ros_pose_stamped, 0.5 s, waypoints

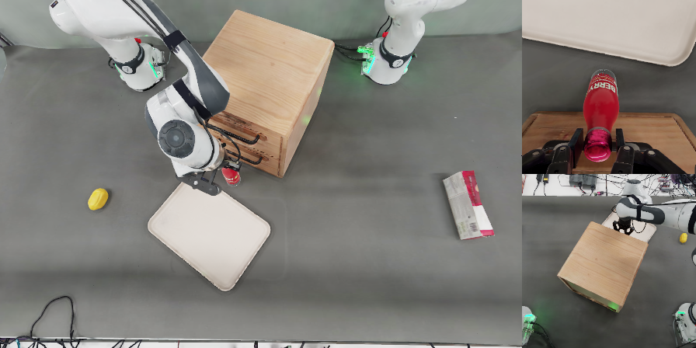R 489 412 172, -25 11 -96, -42 -91 1, 39. Camera 813 540 939, -34 -2 -94, 2 100 -3
pose: {position: {x: 0.4894, y: 0.4117, z: 0.1718}, orientation: {x: -0.966, y: 0.215, z: 0.137, w: 0.026}}
gripper: {position: 0.0392}

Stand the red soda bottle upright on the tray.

pose: {position: {x: 0.5074, y: 0.3982, z: 0.2161}, orientation: {x: -0.966, y: 0.216, z: 0.137, w: 0.027}}
gripper: {position: 0.0000}
